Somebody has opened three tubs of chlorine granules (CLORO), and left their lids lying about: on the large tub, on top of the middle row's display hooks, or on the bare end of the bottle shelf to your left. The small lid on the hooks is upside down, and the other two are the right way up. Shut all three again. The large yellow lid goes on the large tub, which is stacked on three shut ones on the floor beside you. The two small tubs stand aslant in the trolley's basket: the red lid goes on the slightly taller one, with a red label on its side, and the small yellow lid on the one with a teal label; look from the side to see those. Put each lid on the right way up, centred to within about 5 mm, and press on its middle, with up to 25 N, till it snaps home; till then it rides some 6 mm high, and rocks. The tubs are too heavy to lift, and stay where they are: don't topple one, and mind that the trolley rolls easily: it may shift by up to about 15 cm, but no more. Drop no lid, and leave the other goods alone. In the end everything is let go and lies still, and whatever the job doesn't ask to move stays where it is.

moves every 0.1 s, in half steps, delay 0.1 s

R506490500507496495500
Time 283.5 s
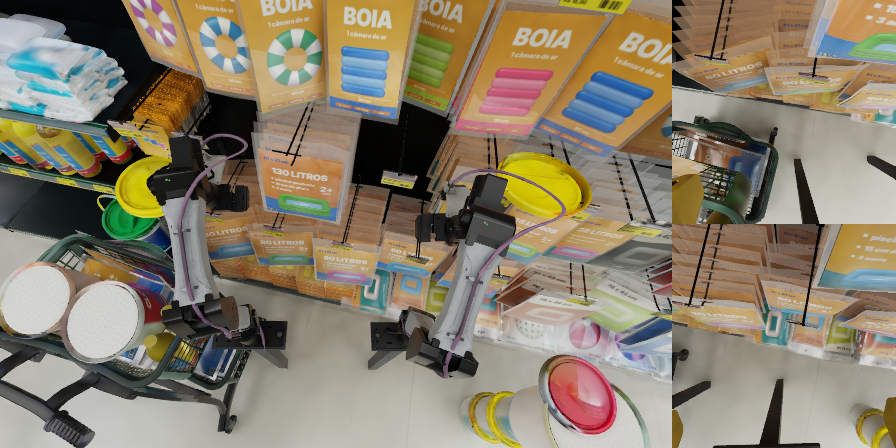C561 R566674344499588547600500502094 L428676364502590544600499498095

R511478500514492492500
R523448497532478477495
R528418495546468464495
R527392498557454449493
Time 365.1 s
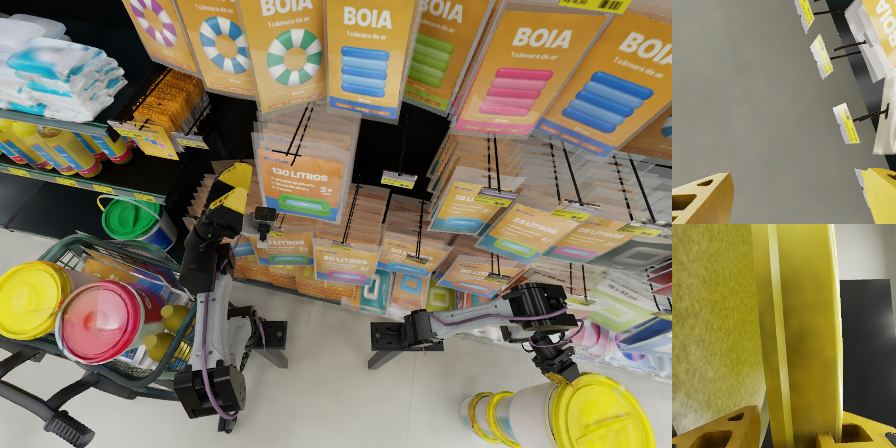C561 R664743258545513412507401489021 L461609334558425531491532594064

R511500506499492498490
R507502506500494500490
R504500505
R503500503
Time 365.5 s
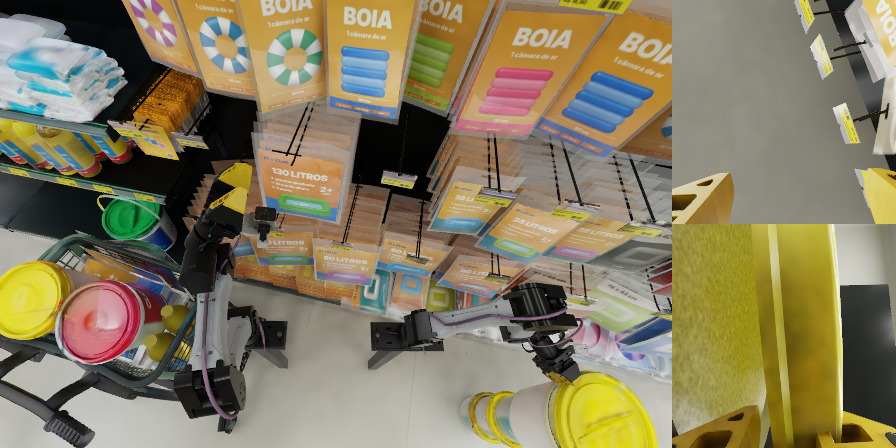C561 R665743259547513413507401489021 L461609334558425531491532594064

hold
hold
hold
hold
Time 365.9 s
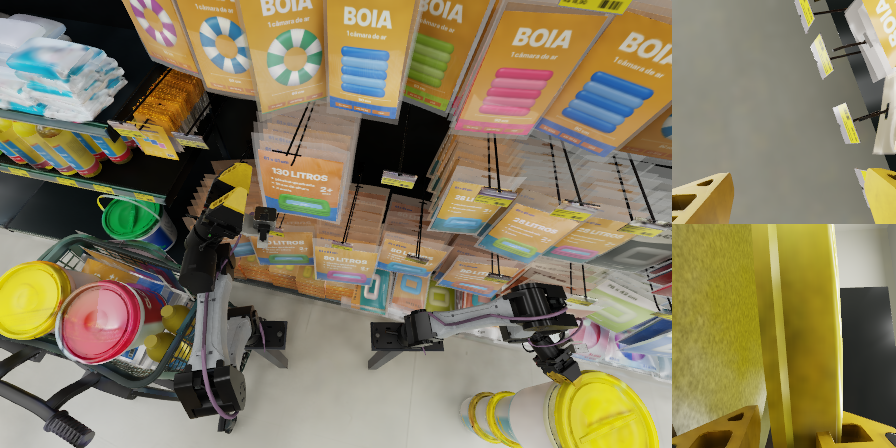C561 R665743259548513413506401489021 L461609334558425531491532594064

R499506498
R500510496
R502512495
R505510496
R505504496
R505504496
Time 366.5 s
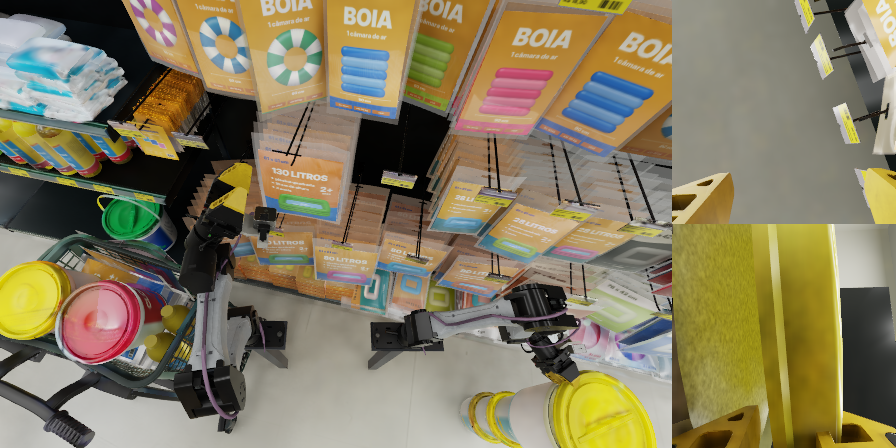C561 R665744259548513413507401489021 L461609334558425531491532594064

R502502495500500500507
R503502497
R503502497500500500514
R501504497500500500511
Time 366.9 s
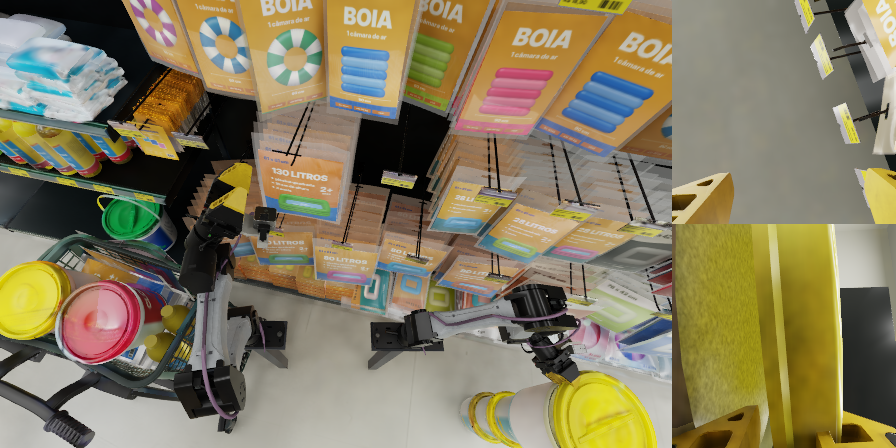C561 R665745259549512413506401489021 L461609334558425531491532594064

R501504497500500500519
R499504496501500502512
R499504498499500503509
R499504498
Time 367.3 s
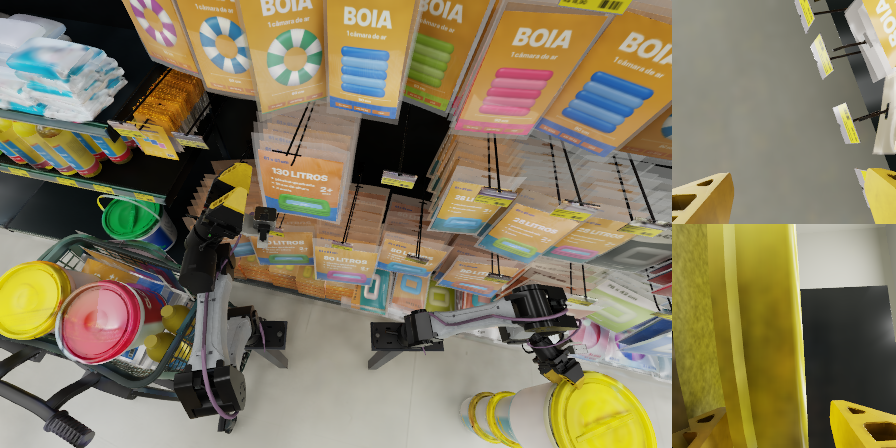C561 R666744259549512413505401489045 L461609334558425531491532594064

R494504507
R490506513
R479506534
R464506549
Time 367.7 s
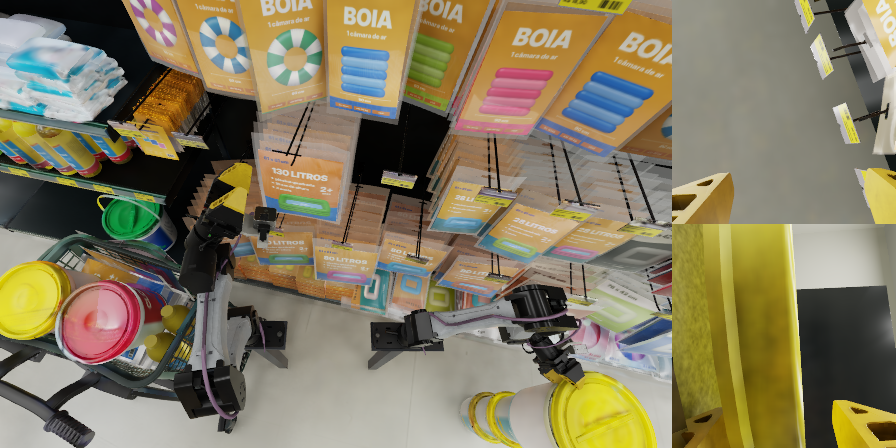C561 R666744259549511413505401490046 L461609334558425531491532594064

R460506557
R464500551
R476492525
R479490506502506499500
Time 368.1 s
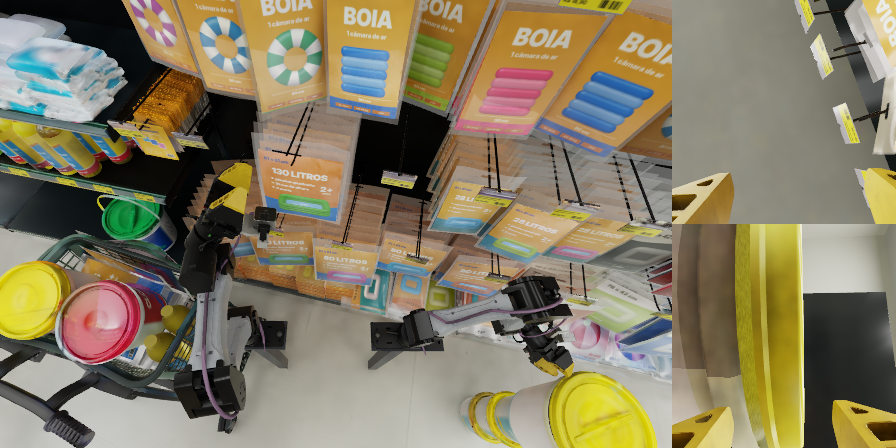C561 R662746267550512414507401490046 L461609334558425531491532594064

R485490500
R487490501
R489490500
R490488502
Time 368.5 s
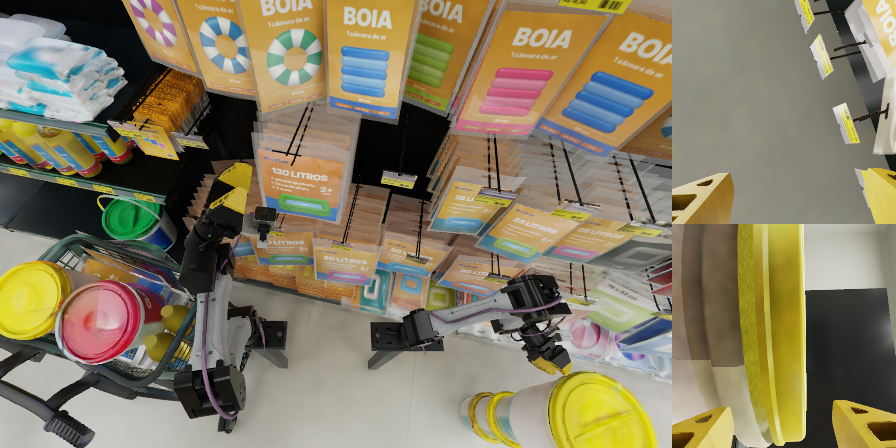C561 R661746267549512414506401490046 L461609334558425531491532594064

R492490501
R494494502
R497502503
R497504503
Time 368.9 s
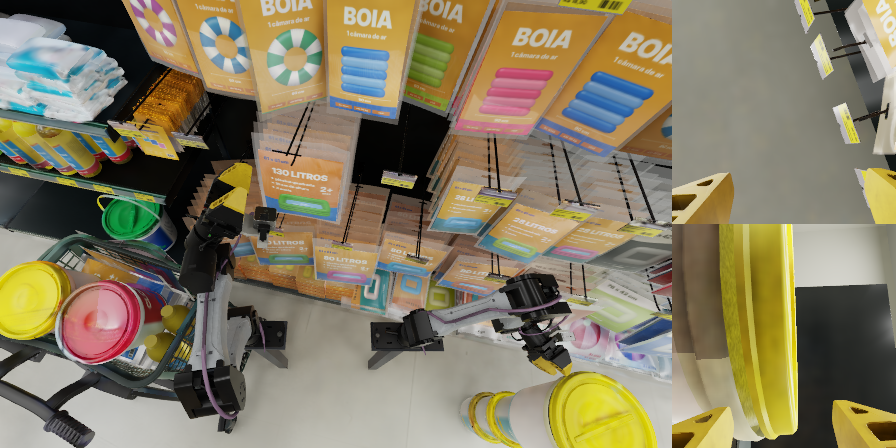C561 R660744267548512413506401489046 L461609334558425531491532594064

hold
hold
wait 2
R500480500500500500492
R500458500500500500492
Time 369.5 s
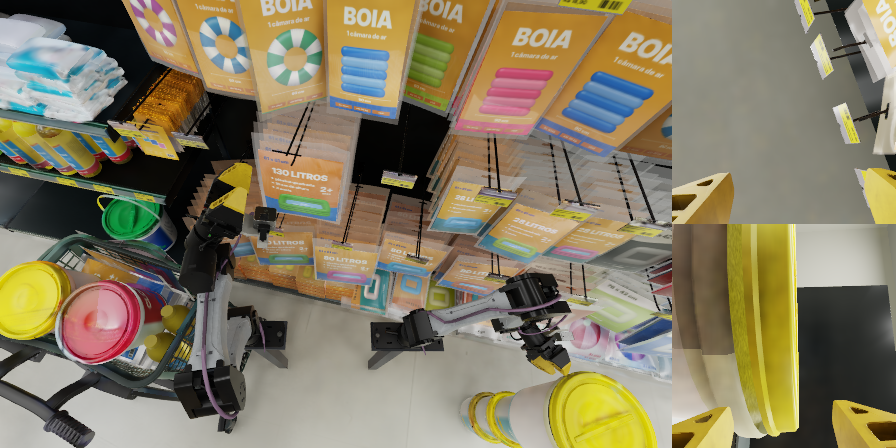C561 R660745267548513413507401489045 L461609334558425531491532594064

R523442493507498497483
R547438488514496497487
R586478467531492496490
R616520451545488499500
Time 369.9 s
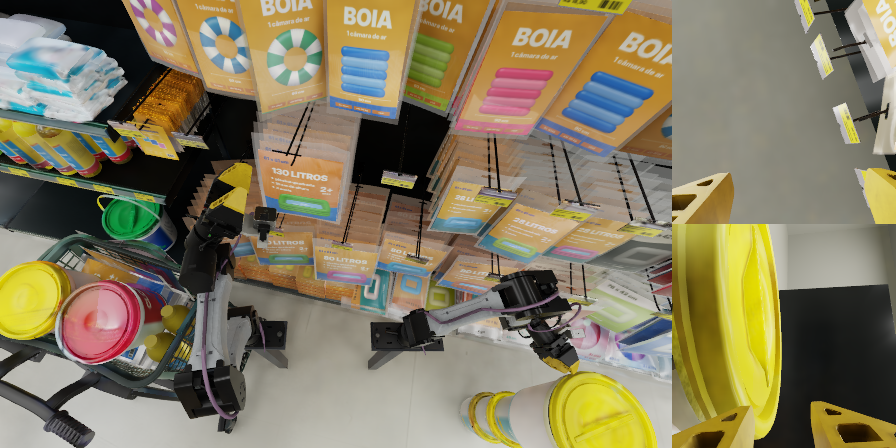C561 R664735267549514414503401486025 L461609334558425531491532594064

R618554435559488502494
R607574433569488507500
R581590439580492511494
R561602443587498512500
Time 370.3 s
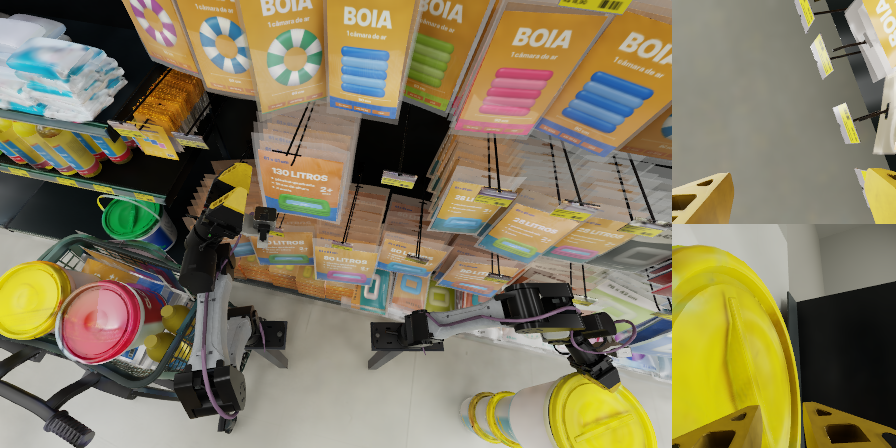C561 R681731257552527419495406465019 L461609334558425531491532594064

R533598448594506514494
R513590452600514513500
R488576460602522513495
R472566468602528513500
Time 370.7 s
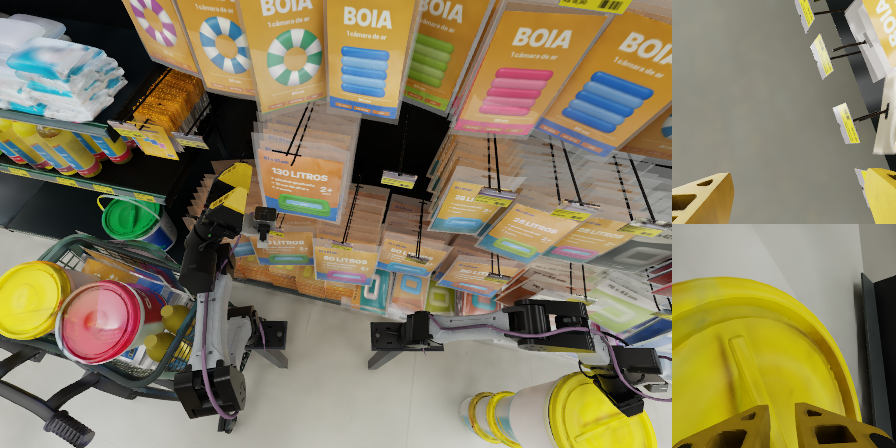C561 R691736242550559437490431428011 L461609334558425531491532594064

R453556480601534515500
R442548491601538515500
R437544504593538516500
R434540512587538517500
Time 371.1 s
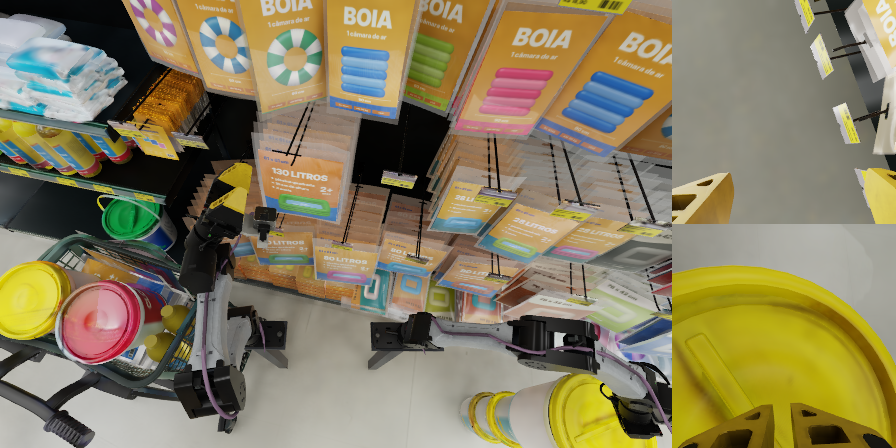C561 R689736234543579457476464410008 L461609334558425531491532594064

R444552521569530517492
R455562522555522514492
R468576523538512513500
R483582517525506509500
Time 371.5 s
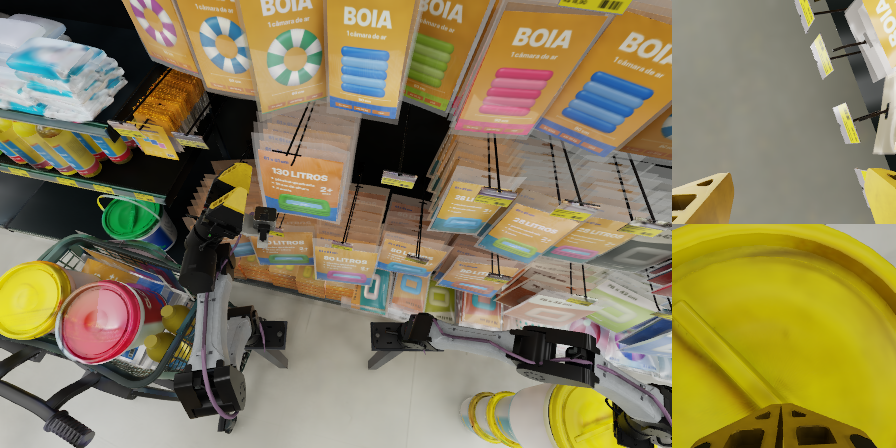C561 R681736232535591477460492409000 L461609334558425531491532594064

R491576515516502508500
R493574509514500507500
R492568507511498506500
R490564508509498507500
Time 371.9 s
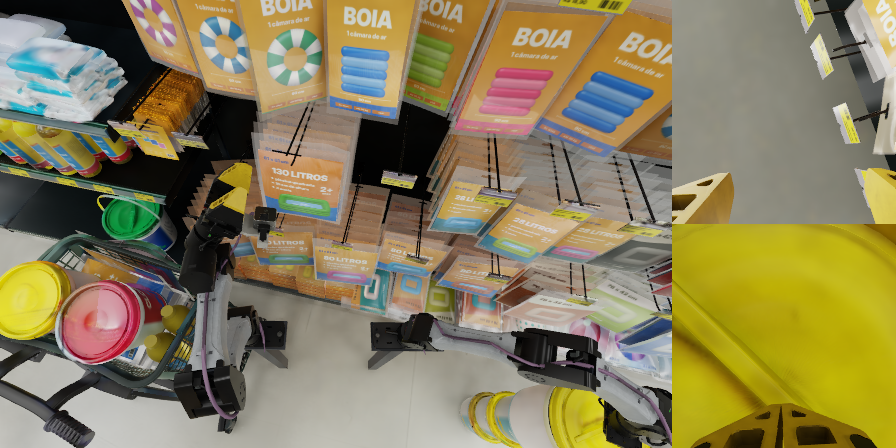C561 R679743233531593483457497410000 L461609334558425531491532594064

R469588519514498518500
R450614526518498529500
R433632531523498536500
R422636536525500542500
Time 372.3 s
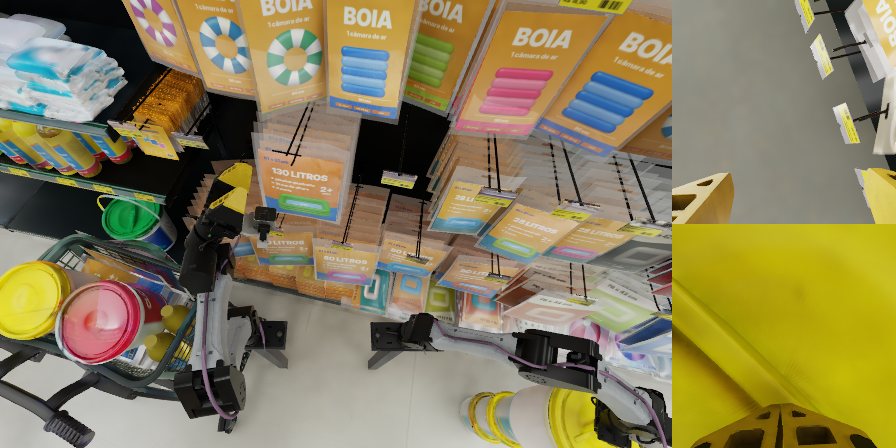C561 R677748234528595485458498409000 L461609334558425531491532594064

R407650542528500547500
R391668550531500555500
R373684560534498564500
R355700567537498571500
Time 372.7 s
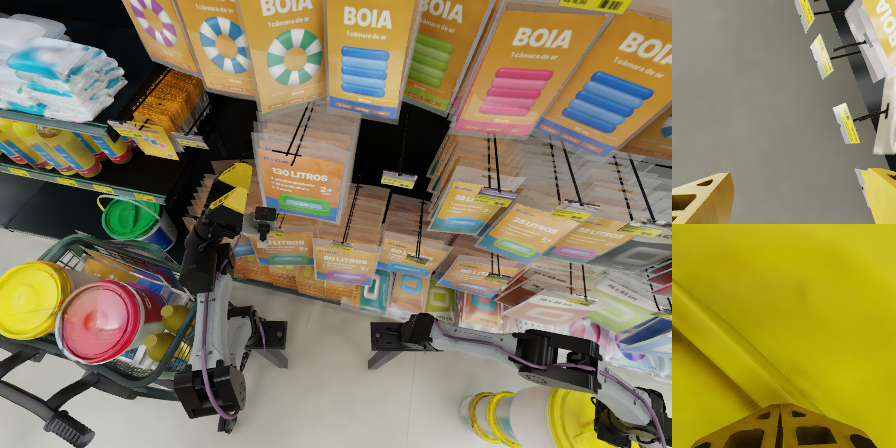C561 R678749234529594485458498409000 L461609334558425531491532594064

R355696567537500569500
R500500500500500500500
R500500500500500500500
R496504501
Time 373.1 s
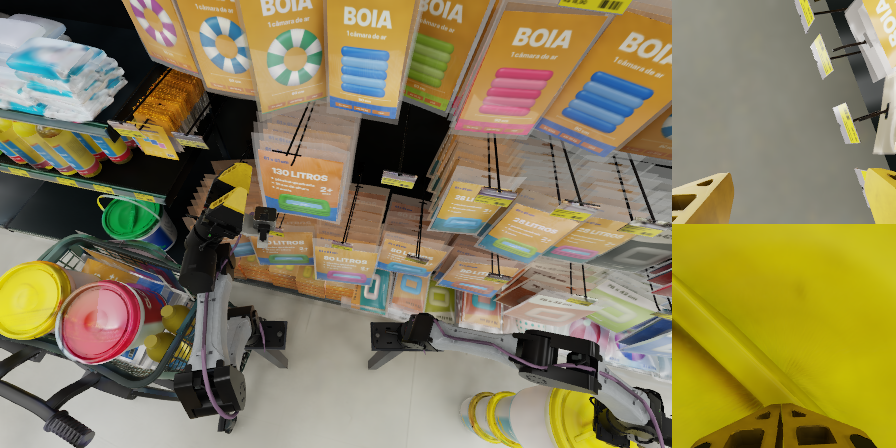C561 R678750234529595485458498409000 L461609334558425531491532594064

R493508503
R489492504503498503514
R483480507503498503514
R473444513505498502540
R464408517505498502536
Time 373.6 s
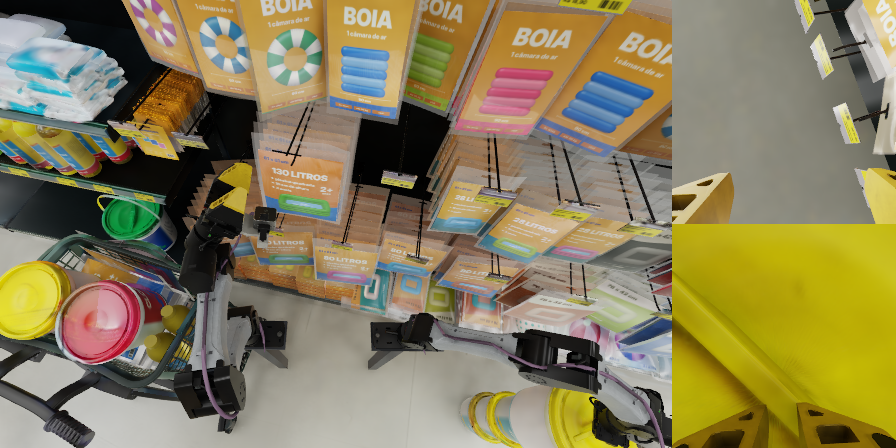C561 R677749235528595485457498410020 L461609334558425531491532594064

R466398516506496498538
R468410513506496498520
R476452510507496501508
R480492510507496506500
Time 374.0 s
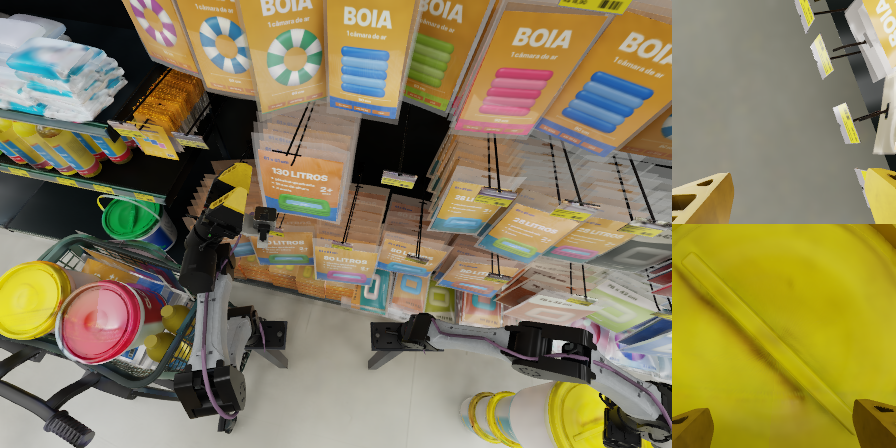C561 R674734236531594484457498410065 L461609334558425531491532594064

R487510510507496508500
R492508507506496504500
R493508505506496504500
R494506502505496502500
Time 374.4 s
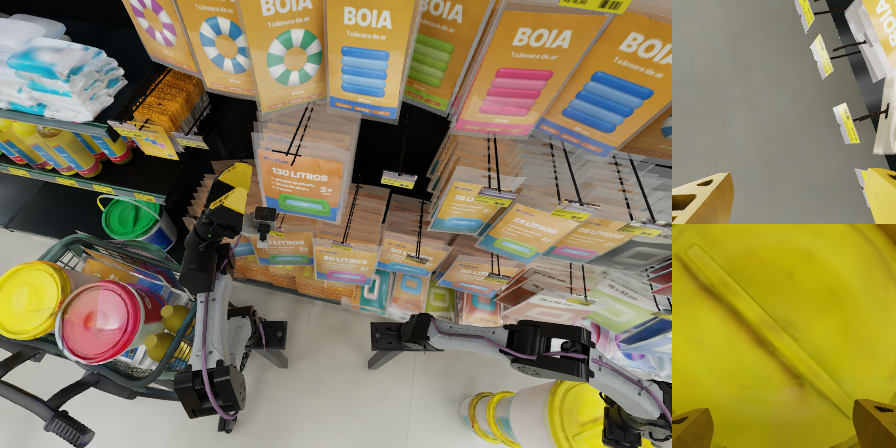C561 R672733237529594485457498410065 L461609334558425531491532594064

R495506504505496502500
R498504501
R499504498
R501502497
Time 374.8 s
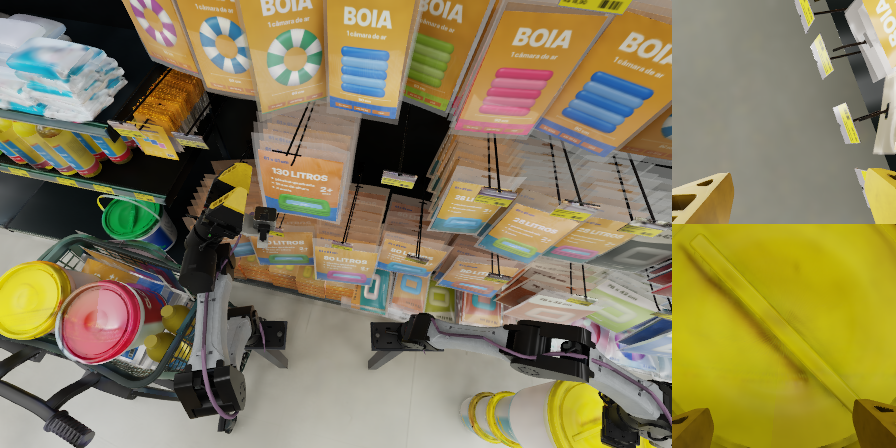C561 R671733238528595487459500409065 L461609334558425531491532594064

R503502497
R504502499
R504502499
R502504499
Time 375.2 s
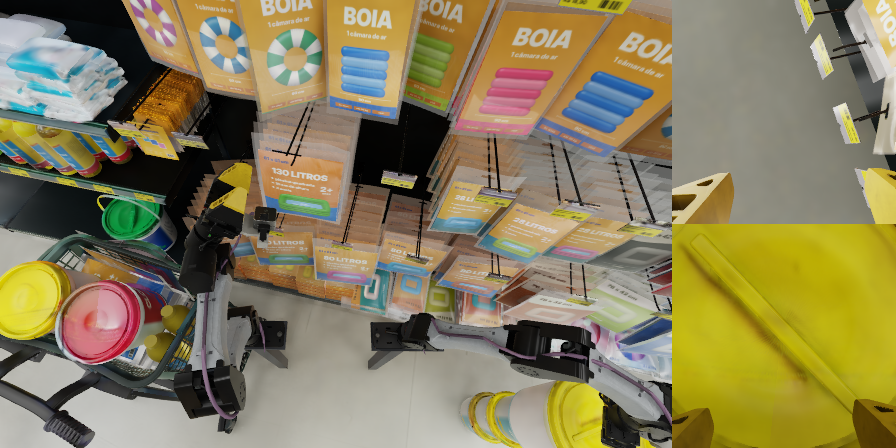C561 R671733238529595487459500409065 L461609334558425531491532594064

R502506499
R502506499
R500506500
R500504500
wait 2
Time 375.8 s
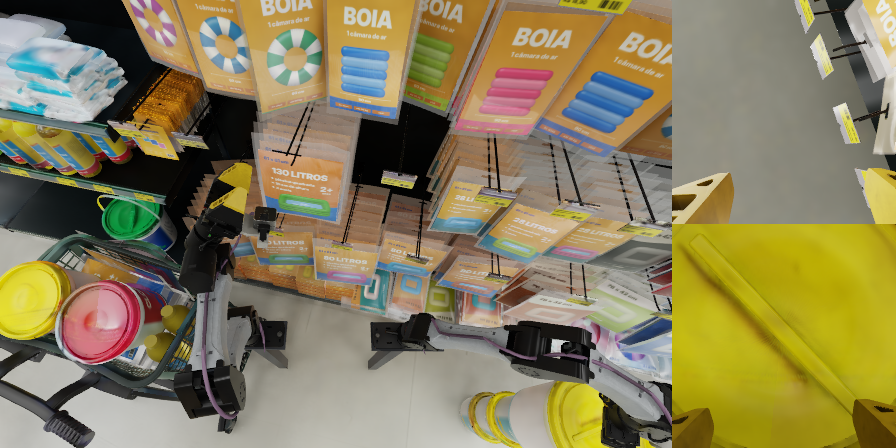C561 R672733238528595488459500409065 L461609334558425531491532594064

hold
hold
hold
hold
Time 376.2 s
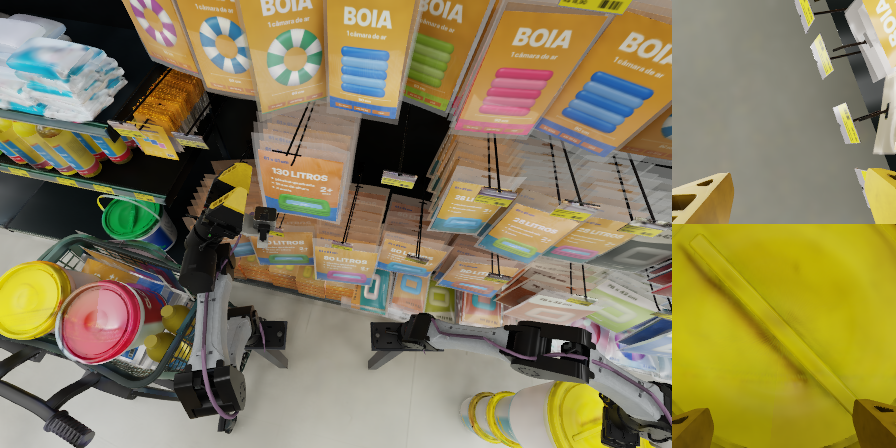C561 R672733238528595488459500409065 L461609334558425531491532594064

hold
hold
hold
hold
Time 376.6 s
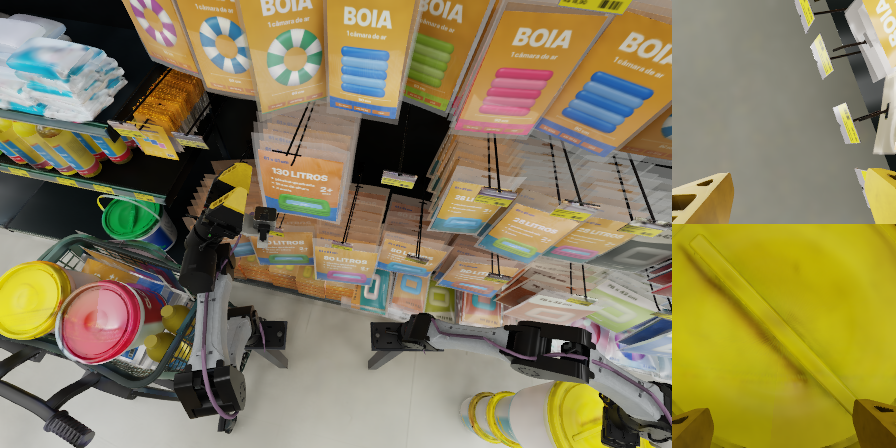C561 R672733238528595488459500409065 L461609334558425531491532594064

hold
hold
hold
hold
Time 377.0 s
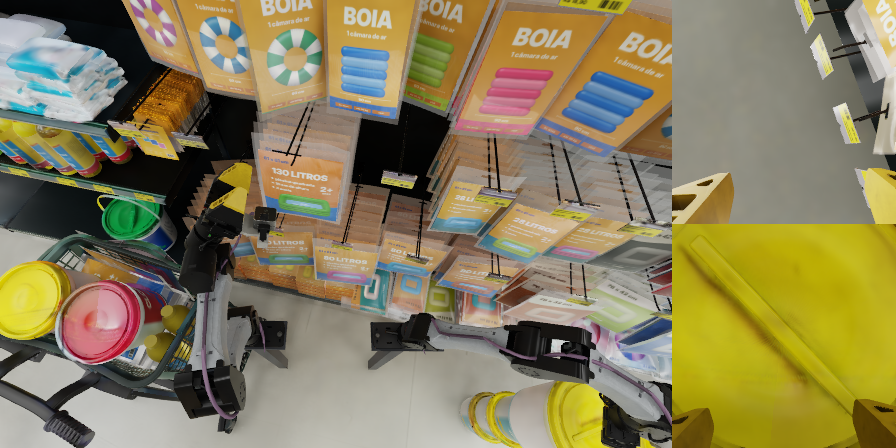C561 R672733238529595487459500409065 L461609334558425531491532594064

done
